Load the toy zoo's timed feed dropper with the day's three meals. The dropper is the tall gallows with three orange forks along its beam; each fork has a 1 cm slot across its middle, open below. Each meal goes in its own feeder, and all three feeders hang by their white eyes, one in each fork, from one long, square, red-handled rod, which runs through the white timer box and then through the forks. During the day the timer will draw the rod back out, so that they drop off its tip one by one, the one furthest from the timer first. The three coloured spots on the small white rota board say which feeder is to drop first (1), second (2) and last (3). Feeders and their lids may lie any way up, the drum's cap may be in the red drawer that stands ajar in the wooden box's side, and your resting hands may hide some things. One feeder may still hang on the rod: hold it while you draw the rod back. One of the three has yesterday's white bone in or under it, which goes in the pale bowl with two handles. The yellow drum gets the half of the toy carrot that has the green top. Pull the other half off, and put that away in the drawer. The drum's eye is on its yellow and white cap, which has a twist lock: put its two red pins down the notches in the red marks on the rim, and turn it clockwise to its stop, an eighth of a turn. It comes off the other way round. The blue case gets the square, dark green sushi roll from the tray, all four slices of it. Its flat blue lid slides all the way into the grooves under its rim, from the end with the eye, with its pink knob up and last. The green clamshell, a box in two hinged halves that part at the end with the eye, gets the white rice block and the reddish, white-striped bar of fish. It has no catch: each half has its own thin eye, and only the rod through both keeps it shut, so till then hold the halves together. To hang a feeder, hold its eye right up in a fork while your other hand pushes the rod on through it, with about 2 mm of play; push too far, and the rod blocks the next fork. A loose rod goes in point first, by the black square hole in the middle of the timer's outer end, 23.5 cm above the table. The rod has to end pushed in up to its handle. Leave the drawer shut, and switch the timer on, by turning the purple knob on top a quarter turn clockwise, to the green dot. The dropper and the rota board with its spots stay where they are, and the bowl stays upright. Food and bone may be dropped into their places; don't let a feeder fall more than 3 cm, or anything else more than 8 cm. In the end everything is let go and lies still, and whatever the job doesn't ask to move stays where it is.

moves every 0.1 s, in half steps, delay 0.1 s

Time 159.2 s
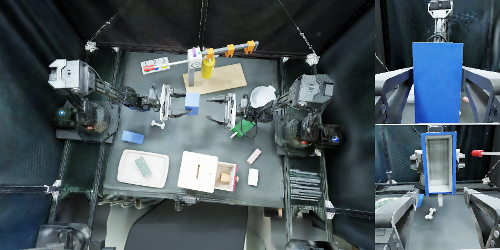C574 R516715328404473508509498600064 L503702329596474495505499600054

R456486505
R468488504
R470488504
R470488504
R470488504
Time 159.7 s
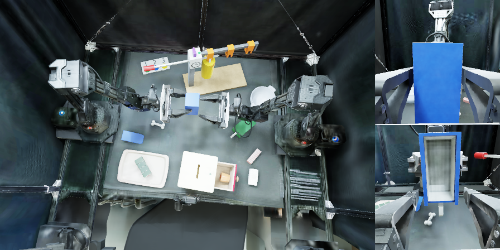C574 R509714328404474508509497600064 L503702329596474495505499600054

R480494501
R482492503
R480492505
R480492503
R478492501
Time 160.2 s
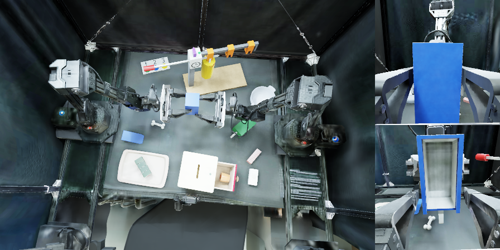C574 R506713329404474508509497600064 L503702329596474495505499600054

R478492501500498502500
R484492503
R490494503
R494496504
R494496504
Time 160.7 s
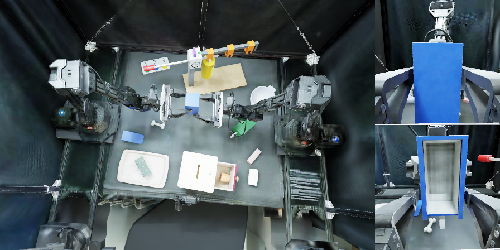C574 R503712328404474507508496600064 L503702329596474495505499600054

R494496504
R494494504
R496494504
R496494504
R496494504
R496494504
R496494504
R496494504
R496494504
R496496504
R496496504500502502460
R496496504500502502460
R498496502500500502460
R498496502500500502460
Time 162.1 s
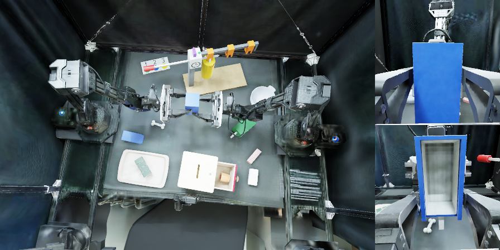C574 R503712329404473507508497600054 L503702329596474495505499600054

R498496504500500502460
R498496502
R498496502
R498496502
R498496502
R498496502
R498494502
R498496502
R498496502
R498496502
R498496502
R498496502
R498496502
R498496502
R498496502 L500500500500500500514
R498498502 L500500500500500500512
L500502500500500502510
